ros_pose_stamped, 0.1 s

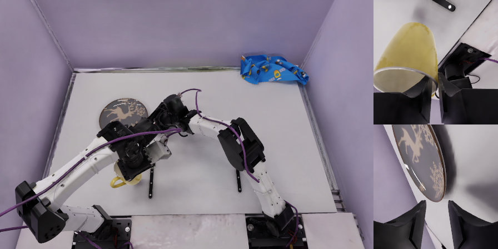R 410 164 52, 39 71 -59, -29 -51 -81, 34. L 140 189 168, 1 -5 -100, -87 -50 1, 7. Camera -160 3 980, 52 0 -85, -1 -100 -1
right_pose: {position: {x: 0.4102, y: 0.1639, z: 0.0523}, orientation: {x: -0.862, y: 0.224, z: -0.114, w: 0.440}}
right_gripper: {position: 0.0344}
left_pose: {position: {x: 0.1397, y: 0.1892, z: 0.1678}, orientation: {x: 0.865, y: -0.502, z: 0.018, w: 0.017}}
left_gripper: {position: 0.0071}

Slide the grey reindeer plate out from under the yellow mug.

right_pose: {position: {x: 0.4104, y: 0.1639, z: 0.0545}, orientation: {x: -0.862, y: 0.225, z: -0.117, w: 0.439}}
right_gripper: {position: 0.0338}
left_pose: {position: {x: 0.1408, y: 0.2045, z: 0.1580}, orientation: {x: 0.846, y: -0.534, z: -0.009, w: 0.007}}
left_gripper: {position: 0.0000}
